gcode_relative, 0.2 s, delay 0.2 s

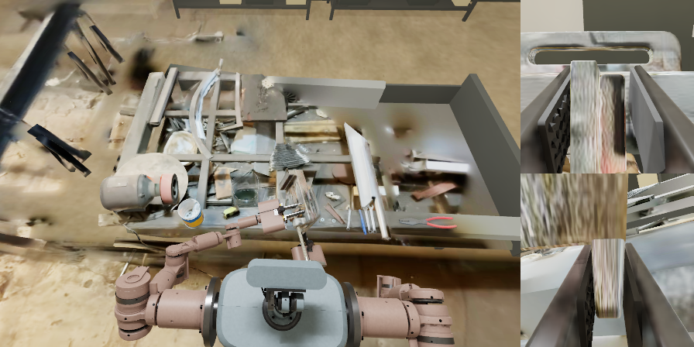R 419 -125 21, 98 21 0, 20 -93 -30, 12. L 459 -106 176, 22 -96 17, -97 -22 0, 27. Camera -89 38 1318, 54 3 -84, 4 -100 -1

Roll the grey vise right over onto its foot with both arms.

T1 G91 G1 X-4.1 Y7.2 Z-0.4 A0.9 B0.5 C1.0 S0.0
T2 G91 G1 X-3.6 Y5.8 Z0.0 A0.9 B0.2 C0.8 S0.0
